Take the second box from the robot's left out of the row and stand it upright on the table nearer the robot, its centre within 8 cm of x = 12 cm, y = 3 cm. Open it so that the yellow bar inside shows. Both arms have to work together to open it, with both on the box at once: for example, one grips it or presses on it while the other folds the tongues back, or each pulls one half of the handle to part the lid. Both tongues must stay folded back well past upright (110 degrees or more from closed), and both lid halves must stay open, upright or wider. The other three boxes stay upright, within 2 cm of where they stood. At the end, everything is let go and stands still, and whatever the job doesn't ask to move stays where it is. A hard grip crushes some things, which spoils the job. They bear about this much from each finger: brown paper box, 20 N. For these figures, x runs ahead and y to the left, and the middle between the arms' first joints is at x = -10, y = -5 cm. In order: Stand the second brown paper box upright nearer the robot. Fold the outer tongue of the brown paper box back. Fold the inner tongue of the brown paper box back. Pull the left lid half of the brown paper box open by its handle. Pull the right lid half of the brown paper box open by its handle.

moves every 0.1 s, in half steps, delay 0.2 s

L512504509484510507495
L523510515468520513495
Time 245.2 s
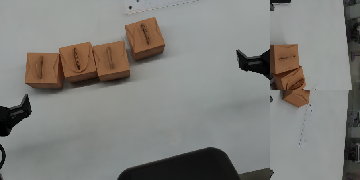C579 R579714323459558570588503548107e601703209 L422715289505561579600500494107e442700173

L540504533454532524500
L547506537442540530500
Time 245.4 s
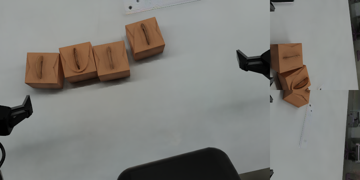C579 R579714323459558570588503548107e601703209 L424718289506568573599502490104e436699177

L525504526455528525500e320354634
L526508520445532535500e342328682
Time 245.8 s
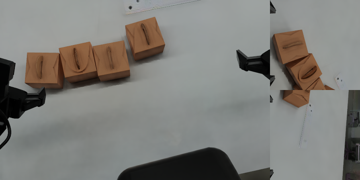C579 R579714323459558570588503548107e601703209 L433720296511582556595507471102e412688196

L508516526428552564500e463276766
L495522530435556570500e499272752
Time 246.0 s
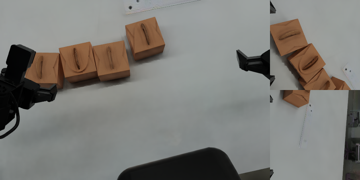C579 R579714323459558570588503548107e601703209 L441722299514588545591507459102e405680210

L484526533441560573500e534280739
L478530542449566571500e553298711
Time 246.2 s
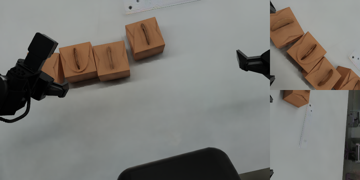C579 R579714323459558570588503548107e601703209 L449724301514593534584507446102e403672224

L473532549458570567500e568308683
L469534557470574553500e568324644
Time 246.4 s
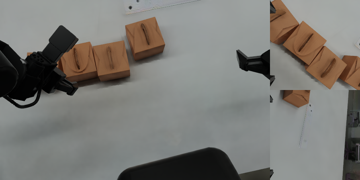C579 R579714323459558570588503548107e601703209 L455726303511597523575507434102e404664237

L475536558477574538500e564350609
L479534549483566523500e552390571
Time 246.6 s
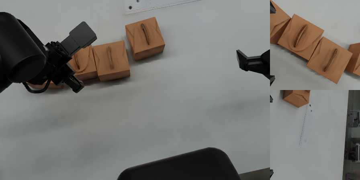C579 R579714323459558570588503548107e601703209 L458730306505599513562507422102e408654250

L488532534486554509500e538434541
L494524517491530502500
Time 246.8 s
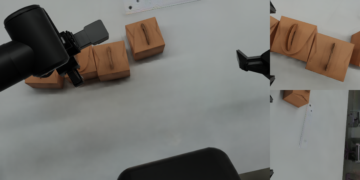C579 R579714323459558570588503548107e601703209 L459733311500600507542506410102e413643258

L506518512495518497500
L505508507497508497500
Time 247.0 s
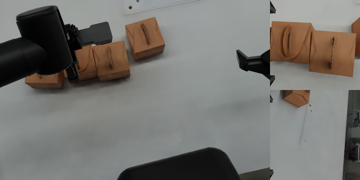C579 R579714323459558570588503548107e601703209 L458736314499600502526503404102e416637262

hold
hold
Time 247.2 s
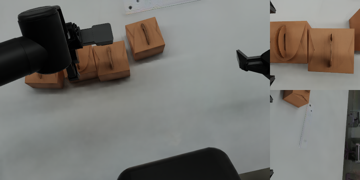C579 R579714323459558570588503548107e601703209 L459738315500600501521500402102e417637263

hold
hold
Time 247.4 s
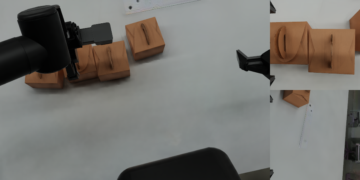C579 R579714323459558570588503548107e601703209 L459738315500600500521500402102e418637263

L509514504
L518528510
L515542505500498500500
L508542502
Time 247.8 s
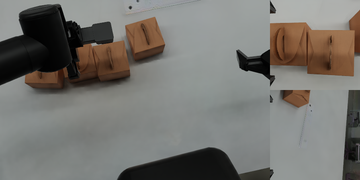C579 R579714323459558570588503548107e601703209 L460739316500600500521500402102e419638264

L503536497
L502526498
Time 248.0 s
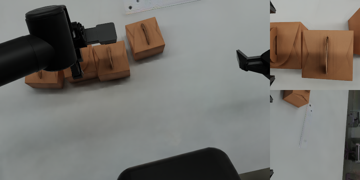C579 R579714323459558570588503548107e601703209 L461743317500600501522501402102e420640265

L500522498
L500520500
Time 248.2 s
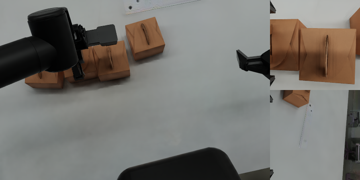C579 R579714323459558570588503548107e601703209 L461746317500600501522500403102e421642266

L500518498
L500516498
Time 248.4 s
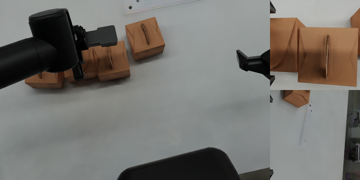C579 R579714323459558570588503548107e601703209 L461748317500600501522500403102e421644266

L500516498
L500514500
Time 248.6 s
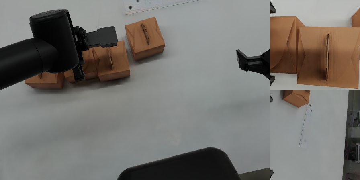C579 R579714323459558570588503548107e601703209 L461749317500600500523500403102e422644266

L500514500
L502510498500500500487
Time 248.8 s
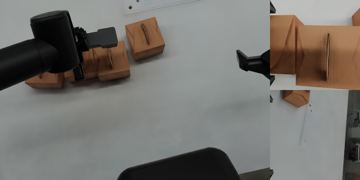C579 R579714323459558570588503548107e601703209 L461750317500600500522500403102e422645266

L500508498500500500487
L500504498500500500490
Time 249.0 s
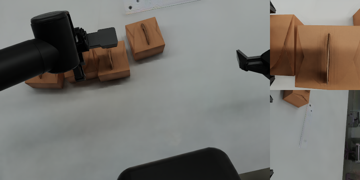C579 R579714323459558570588503548107e601703209 L461751317500600500522500403100e422646266

hold
hold
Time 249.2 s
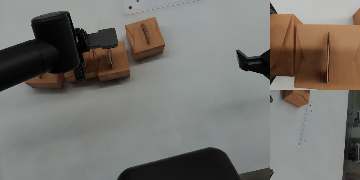C579 R579714323459558570588503548107e601703209 L461752317500600500523500403093e422646266

hold
R484508480502488502495 L502488492500500500506
R466516460505476505495 L502476484
R461530446503478507500 L505470466
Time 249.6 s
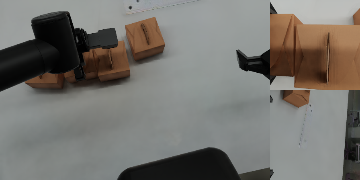C579 R578713323458558570587503550107e601703207 L461752316500600500523500403093e422646266

R460532442501482506500 L506472454
R455530443501482504500e530454437 L510478447
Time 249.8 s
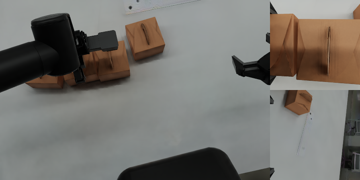C579 R573715317449554567581504558102e601700200 L462749313500600500523500403093e420645264

R455530443501482504500e543448446 L510484447
R458536441500480502500 L512488445
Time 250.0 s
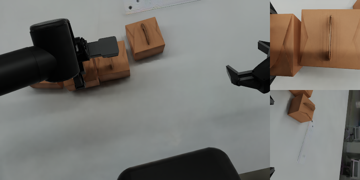C579 R570717313445553565578504562102e602698196 L462748308500600500523500403093e418644263

R453534442499482504500 L513492441
R451532444501482504500 L519496443e482524480
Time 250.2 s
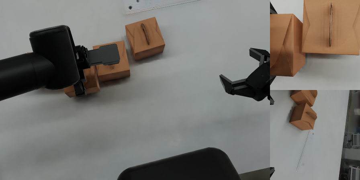C579 R565719308440551562574505567102e605693190 L463746303499600501523501403093e416644261

R451530446501480504500e539460480 L523498444e487528483
R451532446501480506500e547460490 L529498443
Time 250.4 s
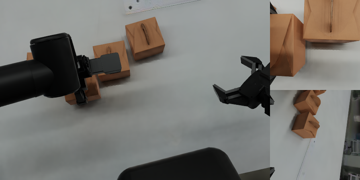C579 R560722303436550558569505572102e607690187 L464746297499600501523501403093e414645259

R451532446501480504500 L534498448498502498500
R448534447501482504500 L540500451498506498500
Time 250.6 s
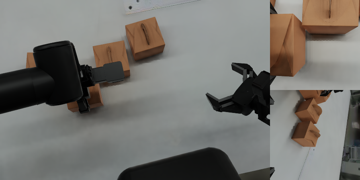C579 R555724298431547554564505577102e610686185 L466746291499600501523501403093e413648258

R447530451501482504500 L541502454500508500500
R447530453501480504500e523492509 L547504457500512500500
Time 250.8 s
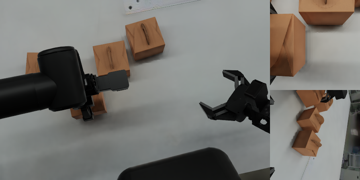C579 R550727293427546550558505581102e612684184 L469746286500600500522500402093e413650257

R445530455501480504500e521496515 L550506460498516498500e527502525
R447532455501480504500 L550506462498518498500e530492529
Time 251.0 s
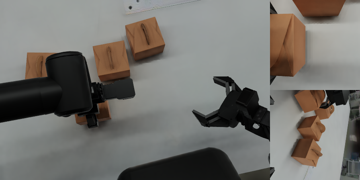C579 R545730289423544546553505585102e613683184 L473746282499600501519501402093e415653258

R444530459503482505500 L537506471500518500500
R441530462503482505500 L534510475500518500500
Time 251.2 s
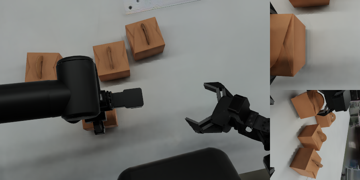C579 R540733284419543540547505588102e615683186 L479747277500600500513500401093e417654260

R440530464503480507500 L531514478500518500500
R440530468503480507500 L524516483500516500500e529486525
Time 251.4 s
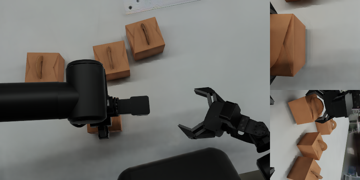C579 R534736280416541536541505591102e615684187 L482748275500600500507500400093e420654263

R439532472503480505500 L515518487500512500500e525480524
R438530474505482505500 L505516497502510502500
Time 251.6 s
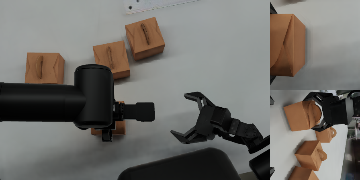C579 R528739276413539530535505594102e614687189 L486750272501600500501500400093e423654265

R441528481505482505500 L500510500500506502500
R448524486503482505500
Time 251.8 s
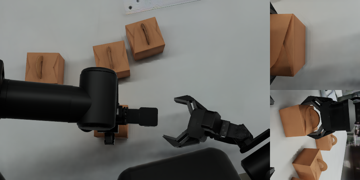C579 R522742274410537525528504596102e613689192 L487751271501600500497500400093e425652267

R457518492503484505500
R466514495502488502500
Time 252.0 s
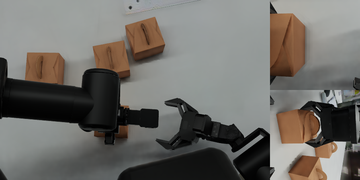C579 R516745271408535519522503598102e611692195 L487752271500600500495500400093e426652267

R472512498502490502500 Le508482508
R478510499503490503500 Le508480510
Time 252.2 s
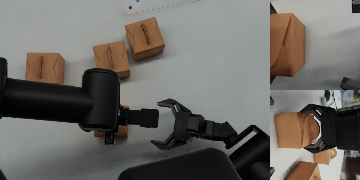C579 R513747271407534515517502599102e610695198 L487752271500600500495500400093e426652267

R482510500503492503500
R484508500502494502500
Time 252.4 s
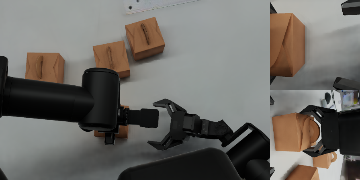C579 R510748270406533512513502599102e609697200 L487752271500600500495500400093e427651268

R485506501500494502500
R487504501502494500500
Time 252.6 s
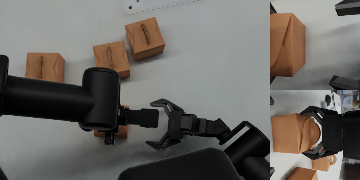C579 R508749270406532510511501599102e608698202 L487752271500600500495500400093e427650268

R490504500502494500500
R490504500
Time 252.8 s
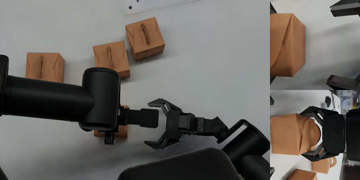C579 R507750270406532508508501600102e607699203 L487752271500600500495500400093e427650268

R490504500502496502500 Le506486508
R492502500e503504515 Le507486506
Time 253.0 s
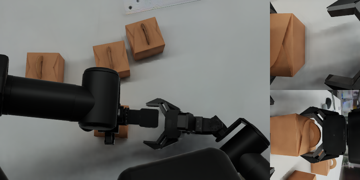C579 R506750270405532506507500600102e607699204 L487752271500600500495500400093e427649269

Re506502512
hold
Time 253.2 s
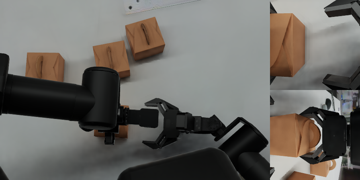C579 R505750270405531505506500600102e607700205 L487752271500600500495500400093e427649269

hold
hold
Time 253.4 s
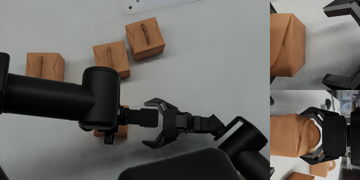C579 R505750270405531505505500600102e607700206 L487752271500600500495500400093e428648269

hold
L500500498500500500514
L500498498500500500514
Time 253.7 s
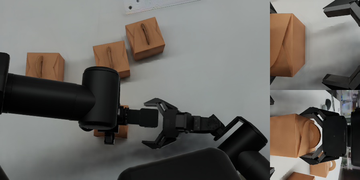C579 R505750270405531505505500600102e607700206 L487752271500600500495500400093e428648269

R488504499 L502468500500500498511
R477506501 L502438502
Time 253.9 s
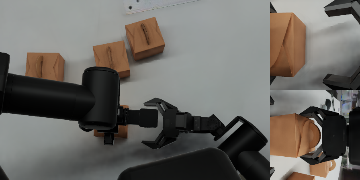C579 R505750270405531505505500600102e607700206 L487752271500600500495500400099e427648269

R477506501 L502440509
R471506502 L505442507
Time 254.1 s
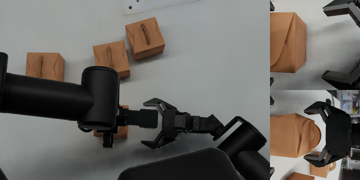C579 R504751270405531505505500600102e606701207 L487749271500600499495499400106e427646269

R465508502 L502442500
R465504502e487510520 L503444505
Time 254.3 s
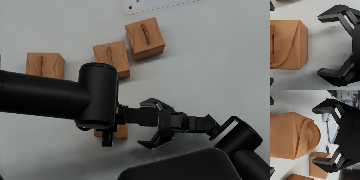C579 R501752270405531505505500600102e604702207 L487743271500600499495499400107e426642269

R475504503e498506520 L503458505e503456503
R476504499 L503478505502478500472e502484502
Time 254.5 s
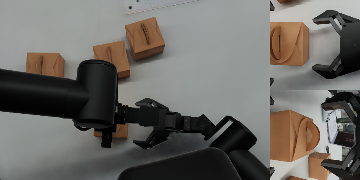C579 R498752271405531505505500600102e603703208 L487737271500600499495499400107e425639269

R476504499 L499492504502460502472
R475502501 L503500503500458500478
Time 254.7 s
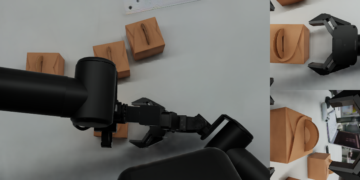C579 R496753271405531505505500600102e602703210 L487734271500600500499500400104e425636268

R481502502 L503500503500466498494
R487500501e504502517 L502500500500478498500
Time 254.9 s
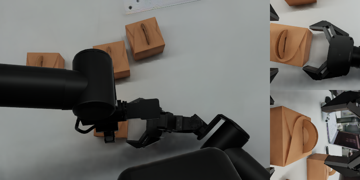C579 R493753271405531505505500600102e601704211 L487733271499600500513500401081e425637268

R490500500e508502518 L500502500500476500500
R492502500 L500500500498468500500
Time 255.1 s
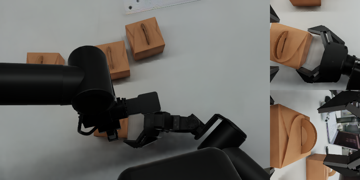C579 R491753271405530505505500600102e600704212 L487733272500600501524501403078e424637268

R488502499 L498500502500464500500
R487502501 L498500502500464500500
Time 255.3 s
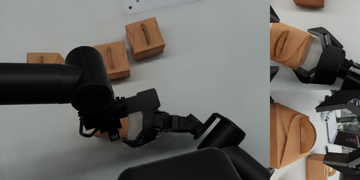C579 R491753271405531505505500600102e601705213 L487733271500600500533500406078e423638268

R488500499 L498500500500468500500
R494500501500500500487e505500513 L498500502500446500500
